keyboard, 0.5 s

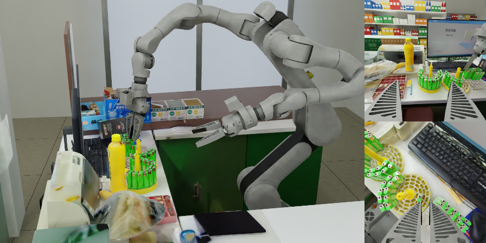R -218 720 1779, -15 98 -15, -80 -3 61, 19. L 55 629 1546, -93 36 -8, -9 -1 100, 118. Camera 839, 0 34 94, 100 0 0

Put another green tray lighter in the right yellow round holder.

R> a2 r4 w37 q20 j4
